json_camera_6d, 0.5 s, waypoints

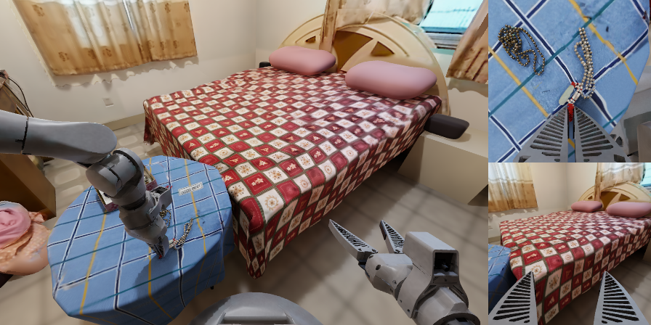R 284 157 494, -1 -30 95, 100 2 1, 119. L -256 279 614, 1 79 62, 94 20 -27, 8. Base. Camera 613, -1 -78 -62
{"right": {"position": [0.284, 0.157, 0.494], "rotation": [0.021, -0.954, -0.298, 1.000, 0.019, 0.012], "gripper": 0.119}, "left": {"position": [-0.256, 0.279, 0.614], "rotation": [0.339, -0.585, 0.737, 0.941, 0.199, -0.275], "gripper": 0.008}, "base": [0.000, 0.000, 0.000]}

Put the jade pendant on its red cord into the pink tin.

{"right": {"position": [0.284, 0.157, 0.493], "rotation": [0.021, -0.955, -0.297, 1.000, 0.019, 0.012], "gripper": 0.119}, "left": {"position": [-0.257, 0.259, 0.602], "rotation": [0.339, -0.595, 0.728, 0.941, 0.199, -0.275], "gripper": 0.004}, "base": [0.000, 0.000, 0.001]}
